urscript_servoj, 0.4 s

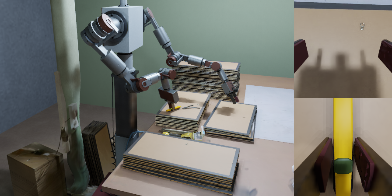R joints 126 -112 -149 -58 18 74 5, 294 159 123, 19 28 -94, 83 -56 0, 23. L joints -120 -87 104 -52 -24 47 9, 734 382 137, 53 -27 -80, -24 -96 16, 83. Torso joints 420. Base. Camera 682 -1809 925, -26 90 -34, 96 28 0
servoj([2.1966, -1.9541, -2.6013, -1.0039, 0.3189, 1.2959, 0.0914]) # right
rq_move(186) # right
servoj([-2.1010, -1.5114, 1.8101, -0.9057, -0.4263, 0.8145, 0.1631]) # left
rq_move(3) # left
set_torso([0.420])
set_base([0.000, 0.000, 0.0000])

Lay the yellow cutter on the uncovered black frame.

servoj([2.1717, -1.9585, -2.5736, -0.9830, 0.2874, 1.2757, 0.0604]) # right
rq_move(255) # right
rq_move(0) # left
set_base([0.000, 0.000, -0.0002])
